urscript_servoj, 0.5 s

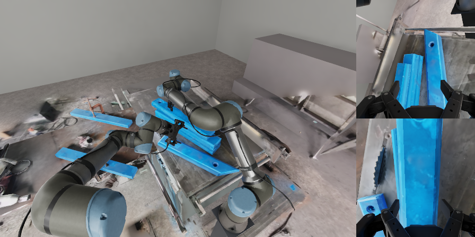R joints -84 -137 -45 -90 90 -14, 809 -423 170, 0 -1 -100, 35 -94 0, 87. L joints -125 -117 -85 -39 53 111, 436 -298 264, -6 -72 -69, -41 65 -64, 88. Camera -154 29 993, 67 -33 -66, -44 -90 0
servoj([-1.4672, -2.3987, -0.7772, -1.5672, 1.5775, -0.2524]) # right
rq_move(0) # right
servoj([-2.1880, -2.0379, -1.4830, -0.6746, 0.9213, 1.9378]) # left
rq_move(0) # left

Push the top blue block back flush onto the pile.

servoj([-1.4683, -2.3988, -0.7956, -1.5512, 1.5775, -0.2531]) # right
rq_move(1) # left
